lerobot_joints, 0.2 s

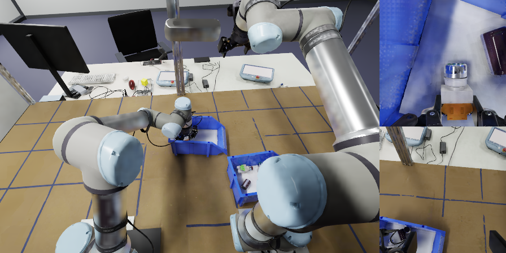R joints 90 -92 73 -101 -90 -6, 579 -243 547, 50 0 -87, 9 -99 5, 87. L joints -117 -118 -98 -52 91 -39, 505 -17 59, 5 0 -100, 22 -97 1, 37. Camera -125 -33 915, 66 -1 -75, -5 -100 -3
{"right_j1.pos": 90.1, "right_j2.pos": -92.4, "right_j3.pos": 73.1, "right_j4.pos": -101.2, "right_j5.pos": -90.3, "right_j6.pos": -5.6, "right_grip.pos": 100, "left_j1.pos": -116.5, "left_j2.pos": -117.9, "left_j3.pos": -98.4, "left_j4.pos": -51.6, "left_j5.pos": 91.2, "left_j6.pos": -38.6, "left_grip.pos": 42}

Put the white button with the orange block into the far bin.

{"right_j1.pos": 90.1, "right_j2.pos": -92.4, "right_j3.pos": 73.1, "right_j4.pos": -101.2, "right_j5.pos": -90.3, "right_j6.pos": -5.6, "right_grip.pos": 100, "left_j1.pos": -116.5, "left_j2.pos": -117.9, "left_j3.pos": -98.4, "left_j4.pos": -51.6, "left_j5.pos": 91.2, "left_j6.pos": -38.6, "left_grip.pos": 61}
